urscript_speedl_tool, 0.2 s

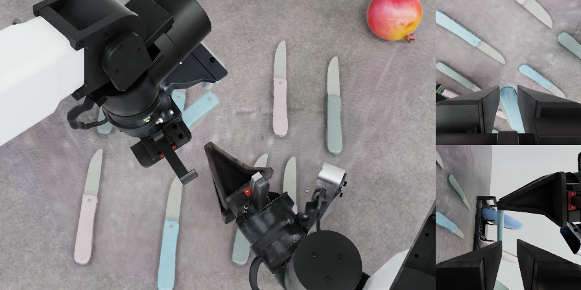R 6 591 253, -58 0 82, -1 -100 -1, 17. L -57 594 273, 12 99 10, -54 -2 84, 20. Camera 723, 2 91 41, 100 -2 0

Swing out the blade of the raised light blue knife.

speedl(in_tool([0.021, 0.000, 0.025, 0.00, 0.00, 0.00]), a=5) # right
rq_move(208) # right
speedl(in_tool([0.017, -0.002, -0.003, 0.04, 0.00, 0.25]), a=5) # left
rq_move(255) # left
